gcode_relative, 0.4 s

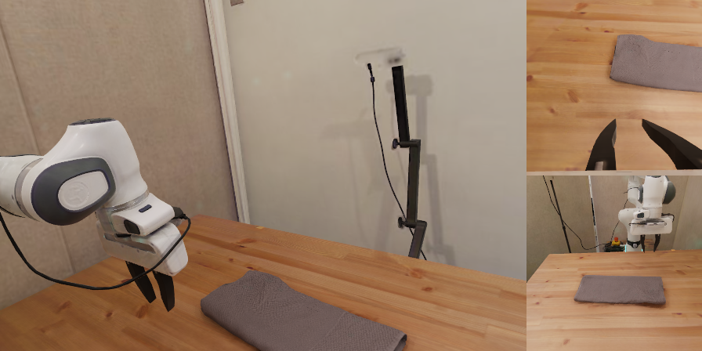R 443 7 124, 14 0 -99, -2 -100 0, 51. Camera 80 -545 500, 77 59 -27, 57 -81 -12

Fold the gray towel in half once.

G91 G1 X90.3 Y14.8 Z-10.2 A0.3 B3.5 C-3.1 S50.1
